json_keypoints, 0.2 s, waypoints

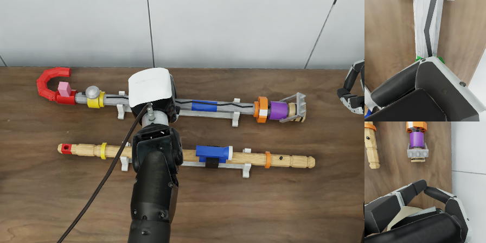R 581 -297 139, 28 19 -94, 96 -9 27, 0, tips 6 150 173, -5 160 170, -16 123 109, -30 128 112, -51 130 118. L 609 31 33, 14 -33 -93, 99 -3 16, 21, tips 45 141 167, 43 180 163, 39 129 100, 54 130 101, 76 130 103. Camera 150 8 844, 46 0 -89, 1 -100 0
{"right": {"points": [547.4, -319.8, 252.4, 571.3, -296.0, 136.8, 590.5, -297.8, 142.1], "thumb": [6.4, 150.0, 172.8], "index": [-5.0, 159.6, 169.8], "middle": [-16.3, 123.5, 108.6], "ring": [-29.8, 128.1, 112.0], "little": [-51.0, 129.7, 118.0]}, "left": {"points": [592.8, 71.2, 144.9, 629.8, 30.7, 36.2, 589.1, 32.1, 29.7], "thumb": [45.3, 140.9, 166.8], "index": [43.2, 179.7, 162.9], "middle": [39.4, 128.7, 100.4], "ring": [54.2, 130.4, 101.1], "little": [76.1, 130.3, 103.0]}}

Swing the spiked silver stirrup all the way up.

{"right": {"points": [559.2, -306.6, 218.5, 579.5, -280.1, 102.8, 598.8, -281.5, 107.6], "thumb": [6.4, 149.9, 172.8], "index": [-5.0, 159.9, 170.0]}, "left": {"points": [592.9, 71.1, 145.0, 619.4, 31.0, 34.6, 599.7, 31.7, 31.4], "thumb": [45.5, 140.1, 167.0], "index": [43.0, 178.9, 162.7]}}
